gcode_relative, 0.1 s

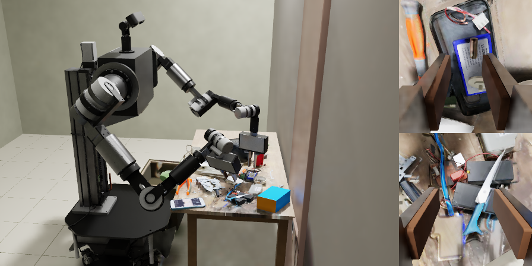R 493 -185 127, 27 46 -84, 87 -49 0, 39. L 595 109 60, -1 -1 -100, 91 -40 0, 22. Camera 529 -1771 913, -10 93 -34, 99 11 0

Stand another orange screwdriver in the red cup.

T1 G91 G1 X0.0 Y0.0 Z0.0 A0.0 B0.0 C0.0 S39.8
T2 G91 G1 X-8.6 Y12.4 Z-1.6 A-1.2 B0.3 C-0.1 S22.8
